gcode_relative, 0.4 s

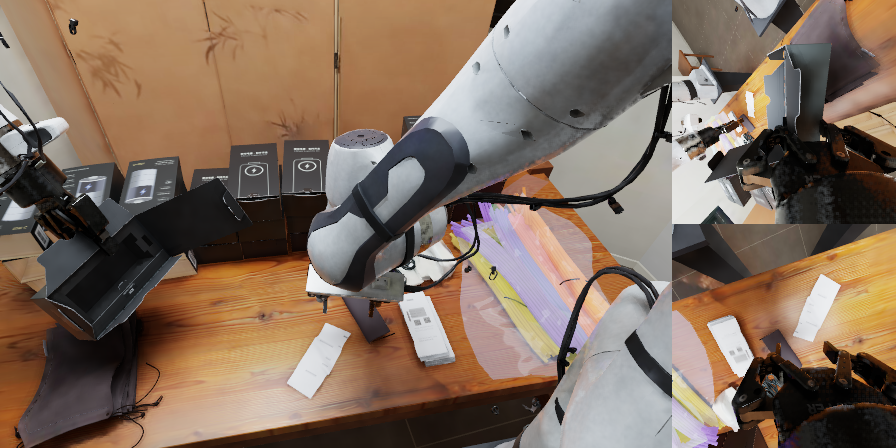R 307 -92 74, -8 5 -100, 25 97 3, 77. L 406 296 199, -26 -42 -87, 46 74 -50, 54. Camera -117 6 720, 70 -12 -70, -17 -99 0

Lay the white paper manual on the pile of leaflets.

T1 G91 G1 X-14.7 Y20.6 Z5.6 A0.2 B2.8 C-14.9 S76.5
T2 G91 G1 X0.0 Y0.0 Z0.0 A0.0 B0.0 C0.0 S14.2
